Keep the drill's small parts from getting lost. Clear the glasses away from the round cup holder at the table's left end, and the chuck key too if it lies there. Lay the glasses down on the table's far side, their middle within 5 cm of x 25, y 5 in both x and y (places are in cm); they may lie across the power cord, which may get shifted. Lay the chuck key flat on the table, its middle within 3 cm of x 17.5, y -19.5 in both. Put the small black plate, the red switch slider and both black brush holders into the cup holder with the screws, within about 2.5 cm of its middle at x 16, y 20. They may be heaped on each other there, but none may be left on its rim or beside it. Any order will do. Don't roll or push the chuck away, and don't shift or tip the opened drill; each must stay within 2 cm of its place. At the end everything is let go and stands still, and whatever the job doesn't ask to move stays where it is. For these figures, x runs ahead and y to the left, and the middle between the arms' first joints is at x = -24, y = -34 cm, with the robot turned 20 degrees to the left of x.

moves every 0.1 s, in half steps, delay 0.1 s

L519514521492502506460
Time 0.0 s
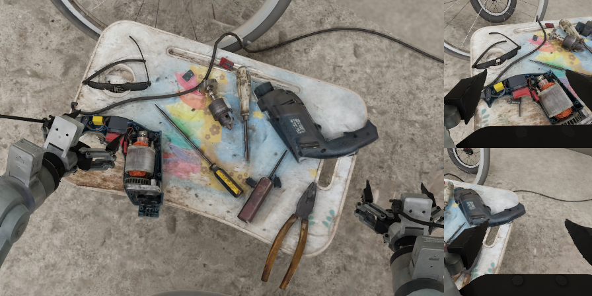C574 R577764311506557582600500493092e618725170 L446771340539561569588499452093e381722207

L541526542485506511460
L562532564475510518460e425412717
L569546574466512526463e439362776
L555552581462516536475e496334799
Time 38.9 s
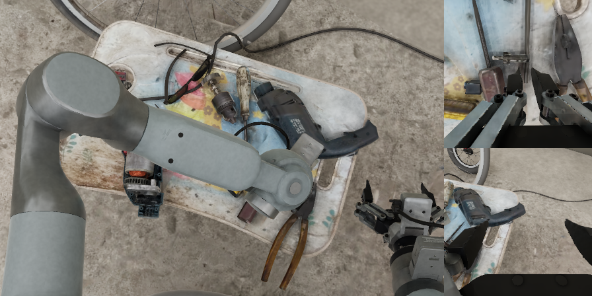C574 R577764311506557582600500493092e618725170 L532806312510599512578500437015e449684317

L496504498
L496502500
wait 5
L498470500500504502500
L496436500500508502500
L502434506500534498507e464466500
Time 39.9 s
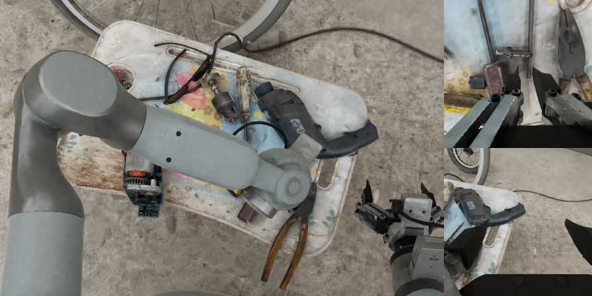C574 R577764311506557582600500493092e618725170 L530803311508599512577501436016e447683317

L498452506500558496507e462466498
L486472507500562498506
L483480511500562500500
L479490509498562500500
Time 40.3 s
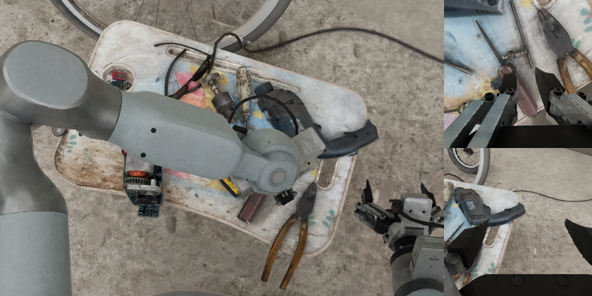C574 R577764311506557582600500493092e618725170 L528795313513599507545500411023e441674317

L477492513500562500500e528404494
L475494520502562502500e526424492
L477496515502562500500
L477496515502562500500
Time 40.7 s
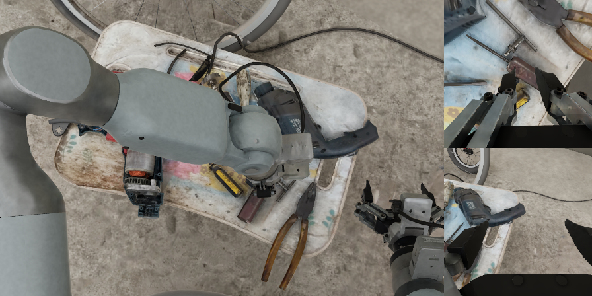C574 R577764311506557582600500493092e618725170 L523795314515599499499499400024e444660316

L477496513500564500500e537446490
L479498517500562500500e537456490
L473502522502562502500
L481512517502550500500
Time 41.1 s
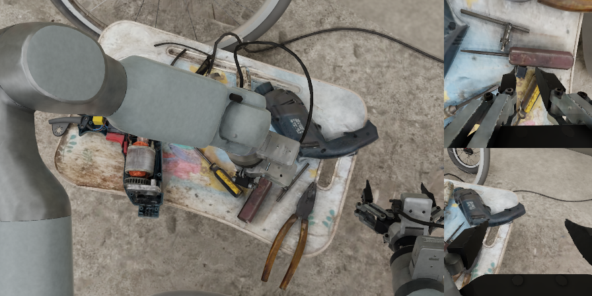C574 R577764311506557582600500493092e618725170 L518795316513599492453499412024e449653314

L489520513502540500500e500520506
L494512506500520500500e492522506
L506500500
L510494503
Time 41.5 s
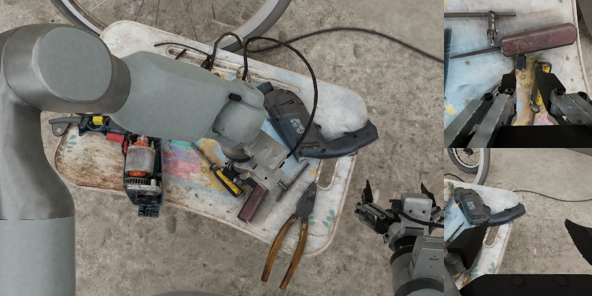C574 R577764311506557582600500493092e618725170 L515798318511599489434499425024e450654315

L510494501
L510494501
L506496500
L504498500
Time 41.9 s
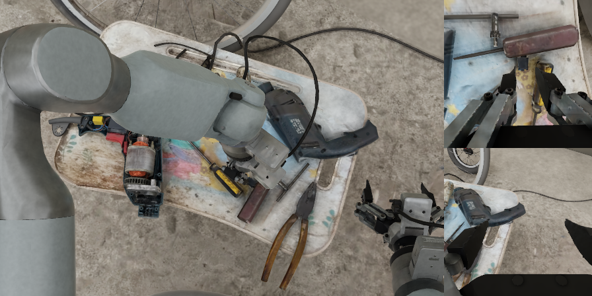C574 R577764311506557582600500493092e618725170 L515798319511599489434499425024e450654315

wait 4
L500516502
L500532502500496500500
L498536500
L496530500e487542509
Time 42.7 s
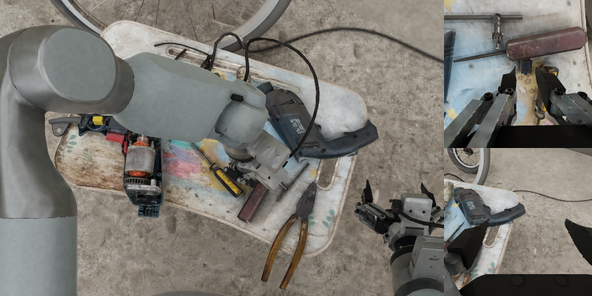C574 R577764311506557582600500493092e618725170 L517801319512599489435500424024e450657315

L496522502e480538507
L500514500
L500506500500500500476
L498504500500500502476
